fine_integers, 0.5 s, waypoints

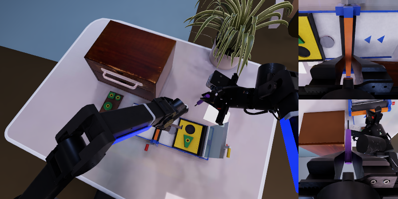R 484 -121 308, 11 73 -68, -99 15 1, 13. L 413 0 97, 22 4 -98, 0 100 4, 13. Camera 225 -25 803, 36 14 -92, 32 -95 -2
48366,-12089,30758,-15790,18494,6981,1251,41267,29,9720,71,29223,591,1329

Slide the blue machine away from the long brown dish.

48372,-12078,30745,-15795,18505,6992,0,40865,-1808,9546,126,29373,89,0
